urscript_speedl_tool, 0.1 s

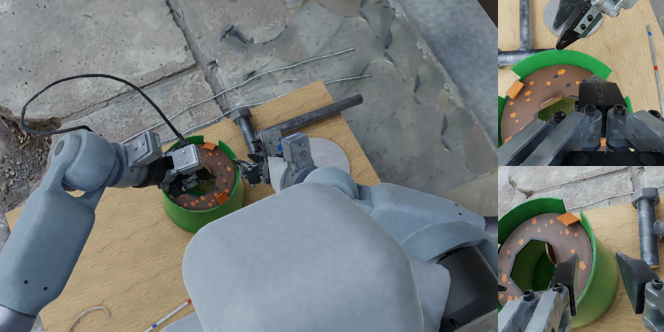R -12 1167 473, -48 72 50, 86 26 44, 34. L -71 1138 421, 65 74 18, 27 0 -96, 0. Camera 1481, 0 93 37, 100 0 0

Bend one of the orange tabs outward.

speedl(in_tool([0.000, 0.007, 0.063, -0.04, 0.03, -0.02]), a=5) # right
rq_move(183) # right
speedl(in_tool([0.000, 0.000, 0.000, 0.00, 0.00, 0.00]), a=5) # left
rq_move(255) # left
